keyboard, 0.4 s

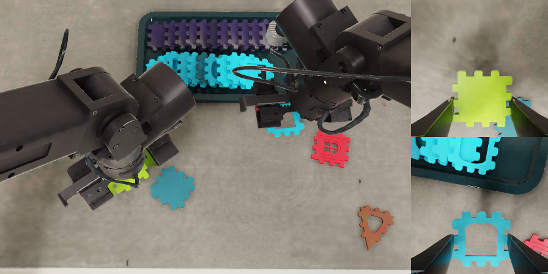R 113 642 292, -20 97 15, 97 17 16, 51. L -104 655 213, -7 99 10, 81 0 59, 52. Camera 701, 0 93 37, 100 0 0

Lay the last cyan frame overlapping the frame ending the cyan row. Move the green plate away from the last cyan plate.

R> a9 f1 w31 e5 j4 x11 L> a10 f27 s2 j1 x12
